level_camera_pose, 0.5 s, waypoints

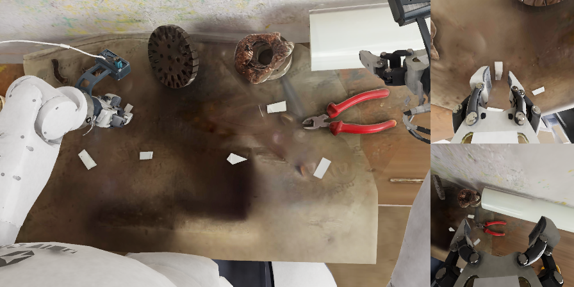R 146 609 290, -20 60 77, 97 1 25, 126. L -397 837 288, 17 96 24, 83 -1 -56, 34. Camera 850, -21 95 23, 98 22 0
R536652323480560577597501525126 L401709322517596524583499444034

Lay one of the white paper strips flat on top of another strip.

L401710322517595524583500444034
